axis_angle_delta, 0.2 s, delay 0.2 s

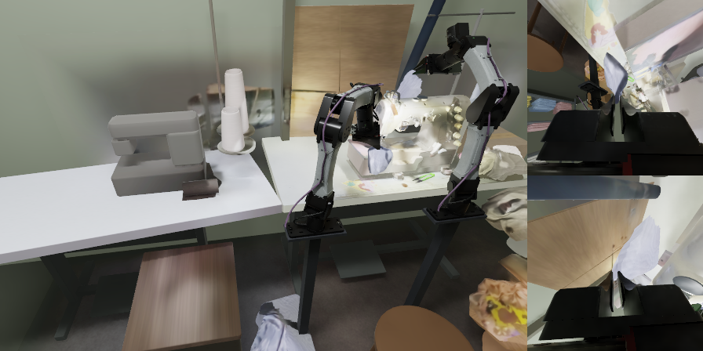R 435 -262 413, 81 6 -59, -59 8 -80, 9. L 219 -25 196, 10 -29 -95, 90 -39 21, 9. Camera -737 562 767, 82 -12 -57, -15 -99 -1

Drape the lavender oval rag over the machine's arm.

right position: 0.2 0.0 -0.2; rotation: 0.06 0.80 -0.60 0.3; gripper: 0.0
left position: 0.5 -0.8 0.5; rotation: -0.60 -0.77 0.21 1.5; gripper: 0.0
